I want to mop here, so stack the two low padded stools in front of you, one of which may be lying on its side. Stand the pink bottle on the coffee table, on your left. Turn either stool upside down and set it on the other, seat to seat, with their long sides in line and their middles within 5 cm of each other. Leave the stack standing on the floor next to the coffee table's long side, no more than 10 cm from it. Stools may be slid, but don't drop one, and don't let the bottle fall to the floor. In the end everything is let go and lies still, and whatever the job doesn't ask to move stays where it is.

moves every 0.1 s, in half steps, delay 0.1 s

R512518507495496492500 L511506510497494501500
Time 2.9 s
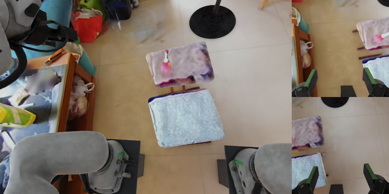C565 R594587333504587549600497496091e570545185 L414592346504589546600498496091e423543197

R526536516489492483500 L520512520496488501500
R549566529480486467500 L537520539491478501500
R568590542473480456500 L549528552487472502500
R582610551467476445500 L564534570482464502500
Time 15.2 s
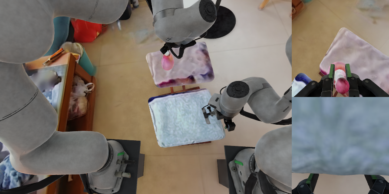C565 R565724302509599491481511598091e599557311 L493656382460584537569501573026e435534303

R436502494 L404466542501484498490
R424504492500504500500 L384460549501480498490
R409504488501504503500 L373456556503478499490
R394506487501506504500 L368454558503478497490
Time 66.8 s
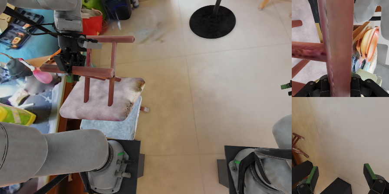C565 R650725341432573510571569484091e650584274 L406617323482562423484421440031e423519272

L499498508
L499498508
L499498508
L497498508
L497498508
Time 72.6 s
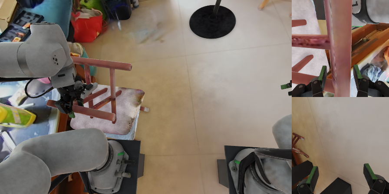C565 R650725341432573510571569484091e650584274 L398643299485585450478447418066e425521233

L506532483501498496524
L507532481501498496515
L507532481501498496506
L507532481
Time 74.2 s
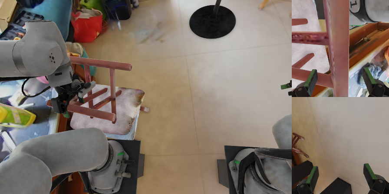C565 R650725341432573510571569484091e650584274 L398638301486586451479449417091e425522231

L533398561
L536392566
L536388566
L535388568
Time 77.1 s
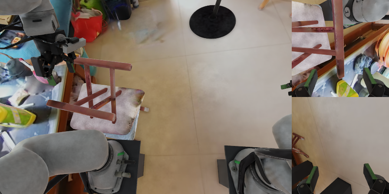C565 R650725341432573510571569484091e650584274 L404608318487585449478448417091e424520238

hold
hold
hold
hold
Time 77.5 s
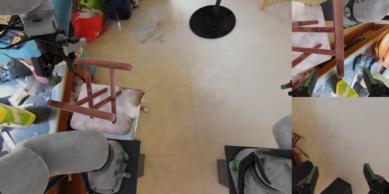C565 R650725341432573510571569484091e650584274 L405608318487585450479448417091e424520238

hold
hold
hold
hold
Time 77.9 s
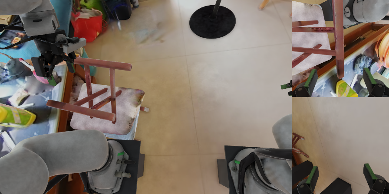C565 R650725341432573510571569484091e650584274 L405608318487585450479448417091e424520238

hold
hold
hold
hold
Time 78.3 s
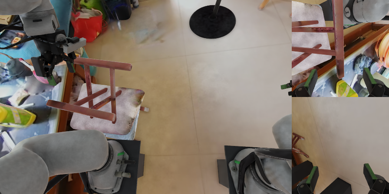C565 R650725341432573510571569484091e650584274 L405608318487585450479448417091e424520238

hold
hold
hold
hold
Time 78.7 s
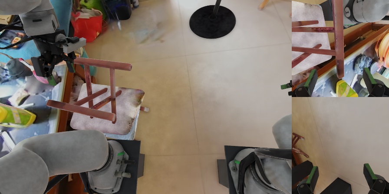C565 R650725341432573510571569484091e650584274 L405608318487585450479448417091e424520238

done
